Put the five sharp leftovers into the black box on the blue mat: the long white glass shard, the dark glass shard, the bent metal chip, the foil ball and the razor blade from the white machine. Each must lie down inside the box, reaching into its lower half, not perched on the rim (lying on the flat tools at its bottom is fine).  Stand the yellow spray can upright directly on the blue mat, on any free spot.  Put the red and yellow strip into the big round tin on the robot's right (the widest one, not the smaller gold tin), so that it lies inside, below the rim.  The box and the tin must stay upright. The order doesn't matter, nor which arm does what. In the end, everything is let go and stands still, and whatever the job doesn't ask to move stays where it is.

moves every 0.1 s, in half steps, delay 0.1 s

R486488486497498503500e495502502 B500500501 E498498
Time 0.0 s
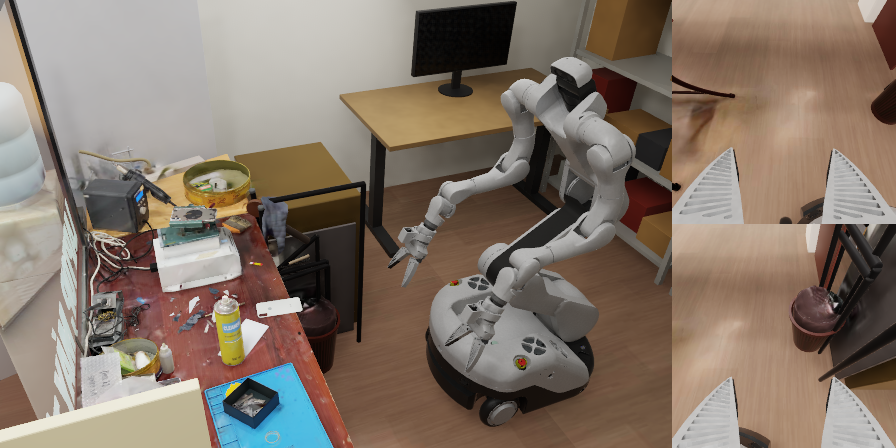C534 R555878717451585480464501593119e669774752 L599879609454586480463502593119e712774646 E500527

R451450444492490510500e476504508
R408396384484476519500e447508515
R378338336477464530500e418508523
R375292305473456535500e394504529
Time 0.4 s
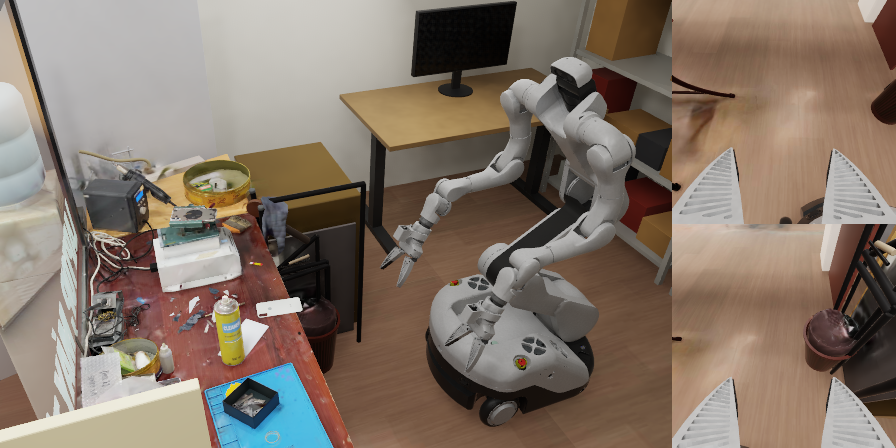C534 R544865701448579468453505588119e663774754 L599879609454586480463502593119e712774646 E500527

R396258289475446537500e372494536
R438344379486466525500e413494524
R466340385488462525500e407484530
R517308343487442527500e377466544
